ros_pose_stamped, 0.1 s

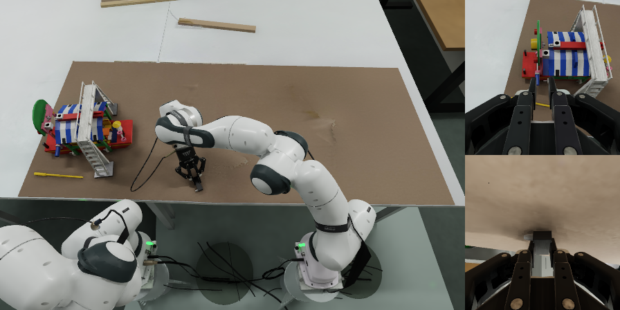R 257 129 16, -64 -30 -71, 43 -90 0, 22. L 233 698 400, 71 7 -71, 13 -99 3, 18. Camera -189 -7 1126, 46 -1 -89, 0 -100 2
right_pose: {position: {x: 0.2573, y: 0.1286, z: 0.0165}, orientation: {x: 0.902, y: 0.204, z: -0.372, w: 0.084}}
right_gripper: {position: 0.0218}
left_pose: {position: {x: 0.2327, y: 0.6983, z: 0.4000}, orientation: {x: -0.921, y: -0.065, z: -0.383, w: 0.009}}
left_gripper: {position: 0.0178}

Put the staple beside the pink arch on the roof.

right_pose: {position: {x: 0.2572, y: 0.1289, z: 0.0167}, orientation: {x: 0.902, y: 0.203, z: -0.373, w: 0.082}}
right_gripper: {position: 0.0000}
left_pose: {position: {x: 0.2326, y: 0.6983, z: 0.4001}, orientation: {x: -0.921, y: -0.064, z: -0.384, w: 0.009}}
left_gripper: {position: 0.0176}
